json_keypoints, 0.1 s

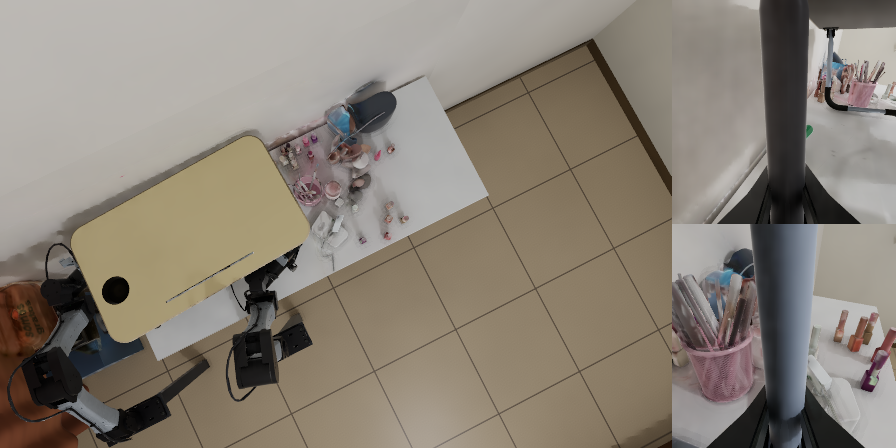R 274 -472 132, 38 -92 -12, -92 -39 7, 15. L 501 35 131, 36 -93 0, -93 -36 12, 15. Camera 161 -524 1466, 8 -5 -100, -44 -90 1
{"right": {"points": [228.6, -361.8, 146.0, 290.3, -465.0, 130.3, 257.8, -478.8, 132.9]}, "left": {"points": [457.2, 146.4, 131.8, 484.5, 28.3, 133.3, 517.1, 41.0, 129.2]}}

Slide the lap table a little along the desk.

{"right": {"points": [228.2, -371.7, 160.2, 281.1, -479.8, 154.0, 262.4, -487.0, 154.0]}, "left": {"points": [455.4, 156.1, 155.8, 490.2, 40.9, 159.9, 508.8, 48.2, 159.3]}}
